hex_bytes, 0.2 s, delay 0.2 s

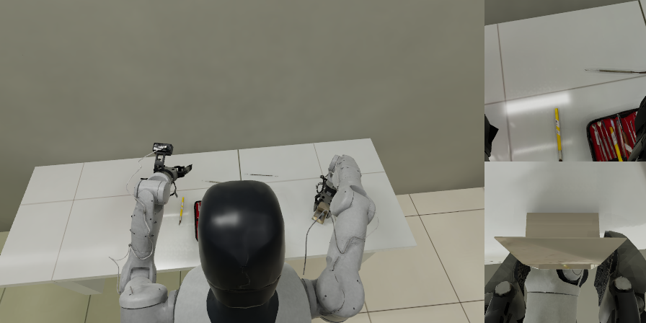R 328 1208 527, -27 84 -47, 86 0 -51, 57. L -301 954 634, 7 57 82, 100 1 -9, 120. Camera 1234, -2 83 56, 100 3 0

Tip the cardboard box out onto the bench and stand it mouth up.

7C17F07A47F99137DA8B9800800800800800800000
